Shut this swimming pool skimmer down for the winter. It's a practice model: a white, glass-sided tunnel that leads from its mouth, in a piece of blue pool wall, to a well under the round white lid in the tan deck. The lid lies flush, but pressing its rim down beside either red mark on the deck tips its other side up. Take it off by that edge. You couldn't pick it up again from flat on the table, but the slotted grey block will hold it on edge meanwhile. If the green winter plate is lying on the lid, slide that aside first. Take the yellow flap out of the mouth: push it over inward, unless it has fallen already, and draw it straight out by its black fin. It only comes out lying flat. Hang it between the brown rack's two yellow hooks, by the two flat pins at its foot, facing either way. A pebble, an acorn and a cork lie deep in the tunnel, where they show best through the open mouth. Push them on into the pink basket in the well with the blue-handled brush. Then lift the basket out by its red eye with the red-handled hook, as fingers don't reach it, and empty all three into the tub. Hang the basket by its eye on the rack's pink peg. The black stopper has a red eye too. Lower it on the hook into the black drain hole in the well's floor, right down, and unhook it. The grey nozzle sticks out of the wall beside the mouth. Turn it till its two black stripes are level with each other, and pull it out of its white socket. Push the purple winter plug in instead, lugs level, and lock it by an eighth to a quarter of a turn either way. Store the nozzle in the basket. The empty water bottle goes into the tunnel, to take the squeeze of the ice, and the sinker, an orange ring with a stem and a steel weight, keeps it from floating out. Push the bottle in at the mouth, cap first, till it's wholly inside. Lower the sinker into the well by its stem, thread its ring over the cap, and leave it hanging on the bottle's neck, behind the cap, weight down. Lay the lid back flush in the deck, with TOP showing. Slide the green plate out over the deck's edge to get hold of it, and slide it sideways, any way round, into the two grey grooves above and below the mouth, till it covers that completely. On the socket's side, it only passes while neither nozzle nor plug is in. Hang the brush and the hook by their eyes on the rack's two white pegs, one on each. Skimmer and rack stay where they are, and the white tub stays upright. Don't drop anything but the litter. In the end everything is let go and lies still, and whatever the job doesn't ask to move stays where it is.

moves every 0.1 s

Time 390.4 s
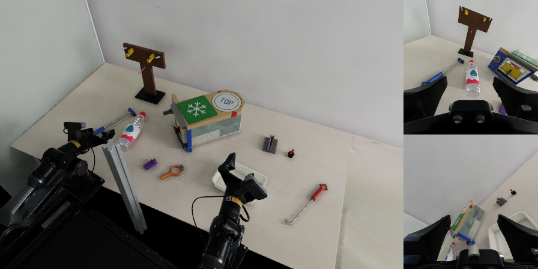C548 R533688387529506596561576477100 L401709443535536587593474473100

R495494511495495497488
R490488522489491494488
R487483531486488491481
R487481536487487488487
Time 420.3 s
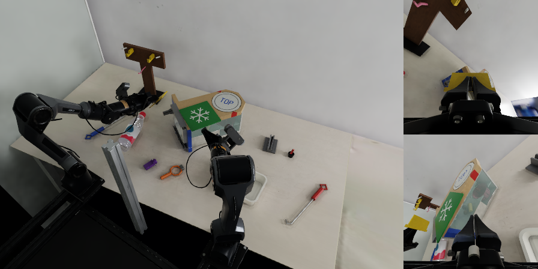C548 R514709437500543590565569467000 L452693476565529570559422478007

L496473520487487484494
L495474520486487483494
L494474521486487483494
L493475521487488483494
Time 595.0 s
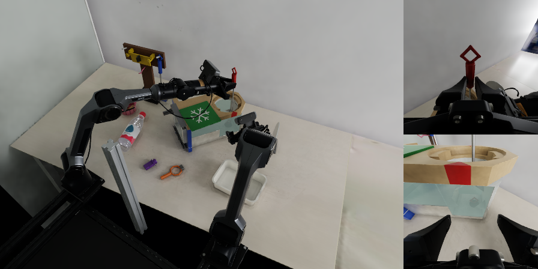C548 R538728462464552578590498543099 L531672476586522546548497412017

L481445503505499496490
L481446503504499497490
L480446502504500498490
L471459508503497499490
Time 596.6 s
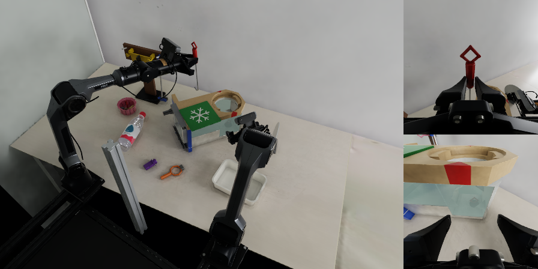C548 R538728462464552578590498543099 L492657492574519565566500425017

L462509516500494500490
L471506513501495500490
L471507513500495499490
L468509514500495499490
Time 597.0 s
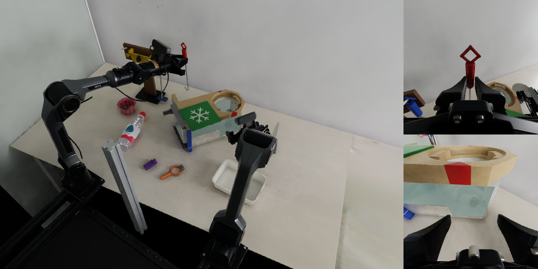C548 R538728462464552578590498543099 L482660496569519569571500429017

L463511515500494500490
L471507512501496500490
L471507511501496500490
L468508512500495499490
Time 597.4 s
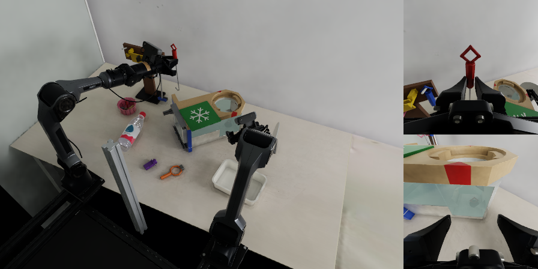C548 R538728462464552578590498543099 L472664500565520573575501433017

L462511513500494500490
L471508510500495500490
L471508510500495500490
L467510512500495500490
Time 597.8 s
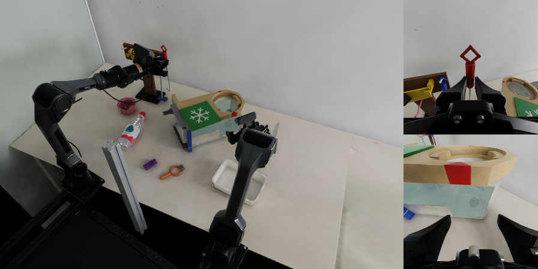C548 R538728462464552578590498543099 L461668504560521577579500438017

L463512513500495500490
L472508510500496500490
L472508509500496500490
L468509510500495500490
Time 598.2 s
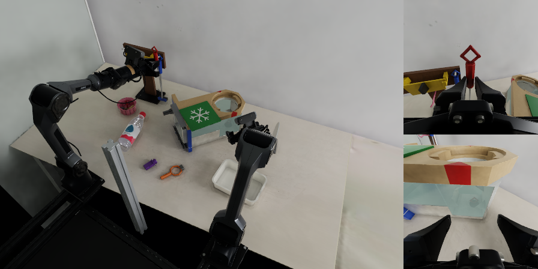C548 R538728462464552578590498543099 L451672508556522580582501443017

L462512512500494499490
L471509509500496500490
L471509509500496500490
L468510511499496500490
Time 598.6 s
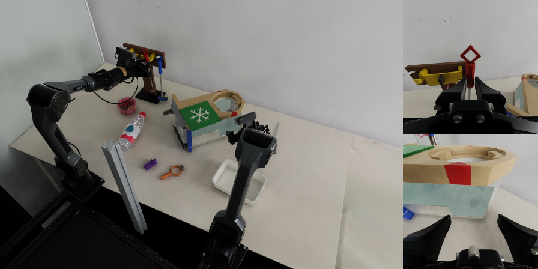C548 R538728462464552578590498543099 L440675512551522583585500447017

L463513513499495500490
L472511510499496500490
L473513511499496500490
L469515514498496500490
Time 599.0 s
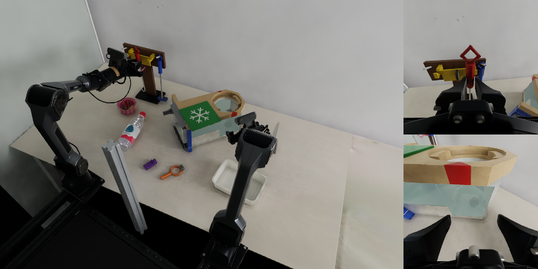C548 R538728462464552578590498543099 L430677515547522586588500452017

L464519517498496501490
L473516513498497501490
L475516515498497501490
L472516519498496500490
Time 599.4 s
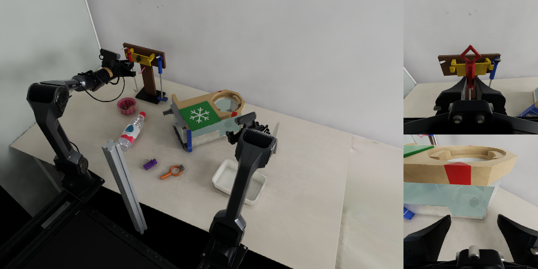C548 R538728462464552578590498543099 L420682520543524587590501455017

L470516522498496500490
L475511519499497500490
L481507518499498500490
L485506517500498499490
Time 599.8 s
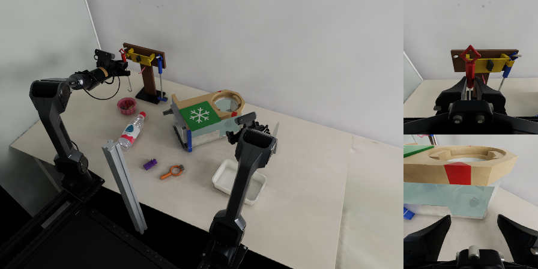C548 R538728462464552578590498543099 L412686526540525588591500459017

L487506517
L488506515500498500490
L489505513
L491504511
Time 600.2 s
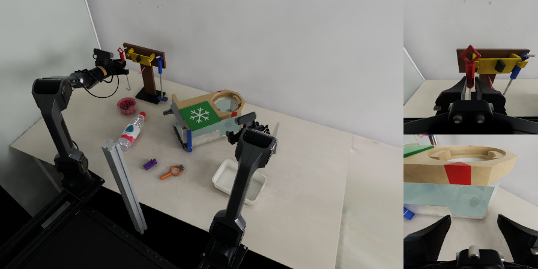C548 R538728462464552578590498543099 L409688530538525589592500460017

L492504510
L492504509
L493504509499499499490
L493503509
